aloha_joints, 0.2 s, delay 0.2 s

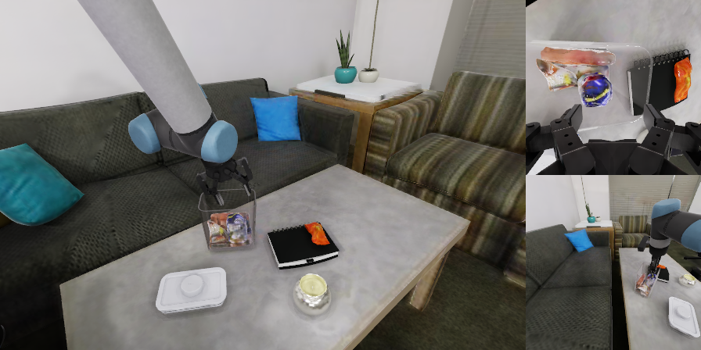R joints -172 -16 78 -160 -107 -40, 707 168 176, 18 -27 -95, 70 -64 31, 69. Camera 303 -309 576, 65 59 -48, 67 -74 -2
[-2.994, -0.273, 1.359, -2.796, -1.867, -0.693, 0.81]

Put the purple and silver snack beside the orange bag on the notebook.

[-2.999, -0.214, 1.331, -2.847, -1.852, -0.715, 0.81]
